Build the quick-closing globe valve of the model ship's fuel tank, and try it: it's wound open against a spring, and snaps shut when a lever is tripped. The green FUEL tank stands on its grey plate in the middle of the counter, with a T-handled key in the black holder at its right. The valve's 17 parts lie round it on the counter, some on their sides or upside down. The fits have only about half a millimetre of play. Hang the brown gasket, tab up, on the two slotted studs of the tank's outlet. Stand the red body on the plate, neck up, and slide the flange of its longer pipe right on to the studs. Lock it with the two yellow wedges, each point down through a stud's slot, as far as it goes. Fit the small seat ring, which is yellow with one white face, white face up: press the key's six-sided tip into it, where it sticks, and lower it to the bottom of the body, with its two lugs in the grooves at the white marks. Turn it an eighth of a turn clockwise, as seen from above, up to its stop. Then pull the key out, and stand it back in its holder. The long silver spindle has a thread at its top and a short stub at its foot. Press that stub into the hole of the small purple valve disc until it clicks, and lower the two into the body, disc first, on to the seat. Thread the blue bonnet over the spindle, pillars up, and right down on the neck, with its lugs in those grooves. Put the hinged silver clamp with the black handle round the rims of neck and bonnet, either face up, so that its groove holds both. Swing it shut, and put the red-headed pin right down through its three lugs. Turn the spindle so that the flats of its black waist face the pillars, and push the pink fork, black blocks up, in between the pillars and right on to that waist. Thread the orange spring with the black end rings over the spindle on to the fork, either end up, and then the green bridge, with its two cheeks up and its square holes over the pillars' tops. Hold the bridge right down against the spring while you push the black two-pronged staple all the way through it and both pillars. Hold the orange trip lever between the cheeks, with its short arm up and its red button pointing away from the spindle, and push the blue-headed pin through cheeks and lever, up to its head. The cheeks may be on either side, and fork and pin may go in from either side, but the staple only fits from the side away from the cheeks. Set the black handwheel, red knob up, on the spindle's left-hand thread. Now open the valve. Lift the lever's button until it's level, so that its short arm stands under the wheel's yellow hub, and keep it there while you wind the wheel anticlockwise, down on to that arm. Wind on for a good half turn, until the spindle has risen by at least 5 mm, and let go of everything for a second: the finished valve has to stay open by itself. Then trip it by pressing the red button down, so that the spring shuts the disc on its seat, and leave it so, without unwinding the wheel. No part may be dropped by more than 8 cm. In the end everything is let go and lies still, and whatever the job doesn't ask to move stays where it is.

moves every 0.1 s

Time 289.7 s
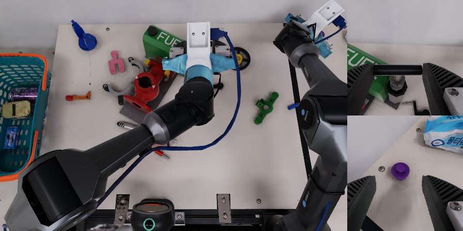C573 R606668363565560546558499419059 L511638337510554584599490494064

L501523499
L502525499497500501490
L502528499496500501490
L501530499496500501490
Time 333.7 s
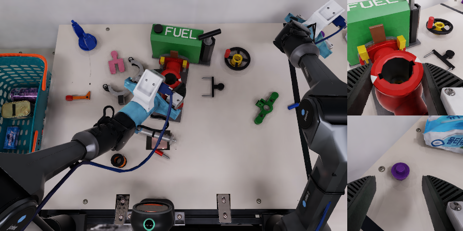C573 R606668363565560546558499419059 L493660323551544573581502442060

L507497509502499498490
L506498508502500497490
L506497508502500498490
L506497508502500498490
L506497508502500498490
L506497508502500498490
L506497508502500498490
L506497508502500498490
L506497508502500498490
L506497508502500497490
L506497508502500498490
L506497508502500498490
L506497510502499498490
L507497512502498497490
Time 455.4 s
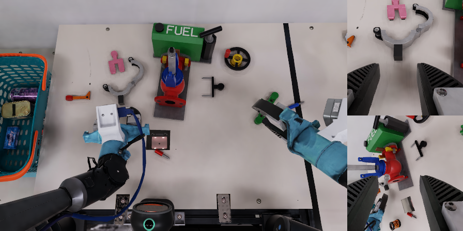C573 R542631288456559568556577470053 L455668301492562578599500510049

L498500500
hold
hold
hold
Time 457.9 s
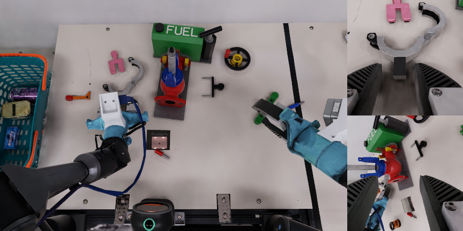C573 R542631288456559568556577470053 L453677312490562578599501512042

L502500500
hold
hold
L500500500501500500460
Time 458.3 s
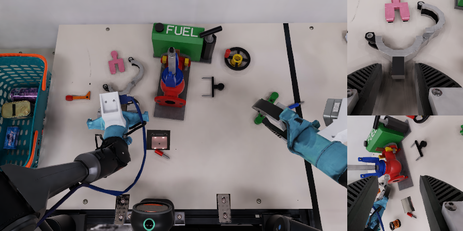C573 R542631288456559568556577470053 L453677312491562578599501511035

L500500500501500500460
L500499500501500500472
L499500500500499500485
L498500500500499500485
L498499500501499500485
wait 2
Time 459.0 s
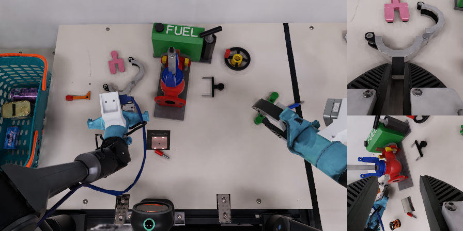C573 R542631288456559568556577470053 L454677313491562578599500512016

hold
hold
hold
hold
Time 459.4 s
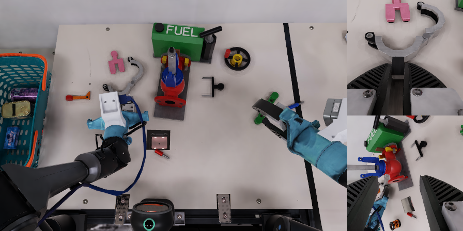C573 R542631288456559568556577470053 L453677313490562578599500512016

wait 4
L501493500
L501486500
L501475500
L504467501501501498490
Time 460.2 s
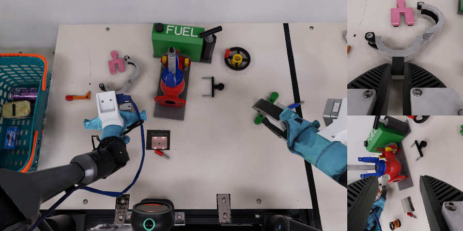C573 R542631288456559568556577470053 L451673312488562578599501514016

L508453503505501493490
L511443505508502489490
L511433505512502486490
L510428504514503484490
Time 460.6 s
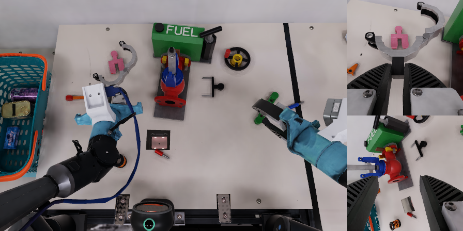C573 R542631288456559568556577470053 L452656313494554584599490514016

L508426500515503483490
L506425497515504483490
L509426491514508485490
L514427486514513487490
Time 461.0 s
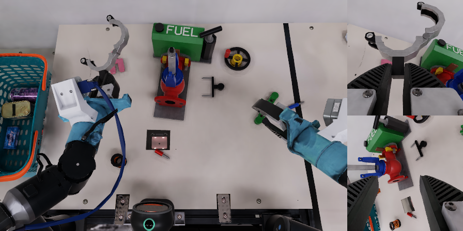C573 R542631288456559568556577470053 L452633312504540592595471509016

L523434480512519493490
L530441476511523497490
L535452474510525502490
L537459473509526505490
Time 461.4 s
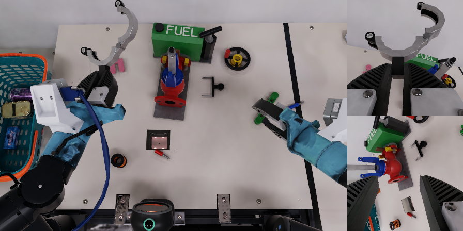C573 R542631288456559568556577470053 L459617306523529593594469486016

L539466473509526507490
L540470473509526508490
L542486478506525510490
L544501482503523512490
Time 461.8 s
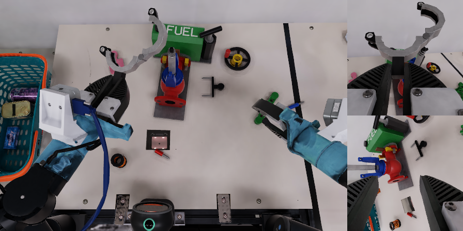C573 R542631288456559568556577470053 L468612299541528587591481463016

L534503488502517508490
L528513495498512508490
L524522500495508507490
L524530502494507509490
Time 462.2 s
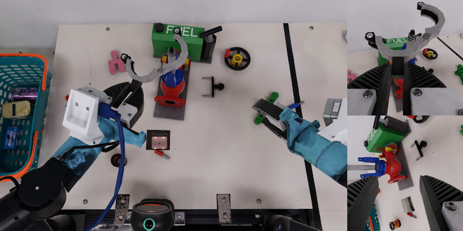C573 R542631288456559568556577470053 L474621299545537582589490456016

L520519501496506505490
L519520500496506505490
L519524501495506506490
L519528501494506506490
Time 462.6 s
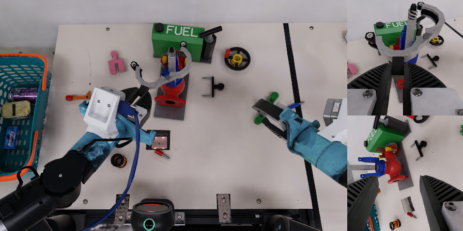C573 R542631288456559568556577470053 L477632300541547578589495456016

L518530501494505506490
L517529501494505506490
L515528501494504505490
L514525501495504504490
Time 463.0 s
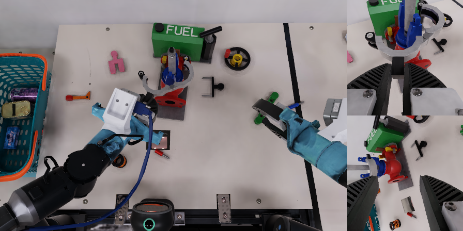C573 R542631288456559568556577470053 L478644301537557574589500455016

L513513500497504502490
L513510501498504501490
L513509501498504500490
L513508501498504500490
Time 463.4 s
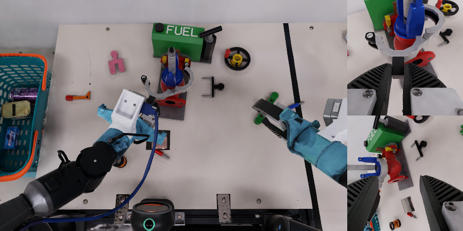C573 R542631288456559568556577470053 L479651302534561571589502455016

L513506501499504499490
L513504502499504498490
L512502503500504497490
L511501501500504498490
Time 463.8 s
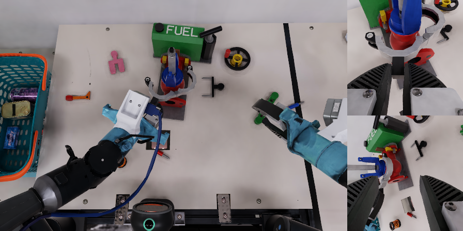C573 R542631288456559568556577470053 L480654302535562570588502453016

L510501501500503498490
L509503501499503498490
L509504502499503498490
L508503502
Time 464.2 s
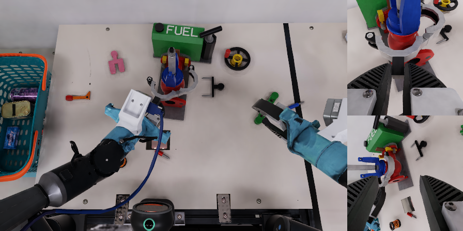C573 R542631288456559568556577470053 L481656303536562570588502453016

L507500500
L506499499
L506498499
L506498499
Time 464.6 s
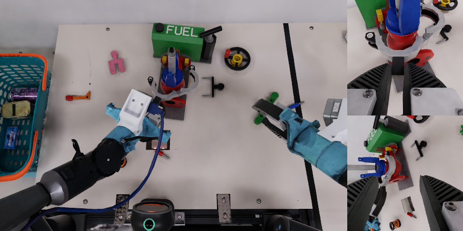C573 R542631288456559568556577470053 L482656303537562570588501453016

L505498499
L505498499
L504497500
L503497501
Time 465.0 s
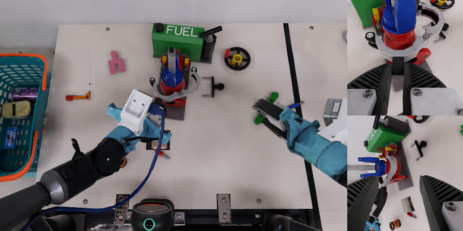C573 R542631288456559568556577470053 L483656303538562568587501451016

L502497501
hold
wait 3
L501500503
L502500506501499500490
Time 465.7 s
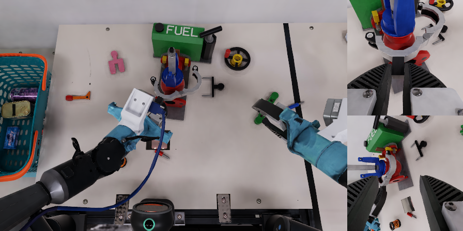C573 R542631288456559568556577470053 L483656303539562569587500451016

L503500507
L503500508
L503500509
L503500510
